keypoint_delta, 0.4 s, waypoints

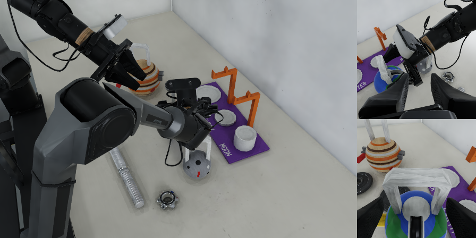R 4 547 607, -9 47 88, 99 0 10, 89. L -102 418 551, 77 57 -28, -33 -2 -94, 33. Camera 669, -1 71 71, 100 1 0

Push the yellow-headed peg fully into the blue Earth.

R476471448510513500519498495 L526509507509510528493510541
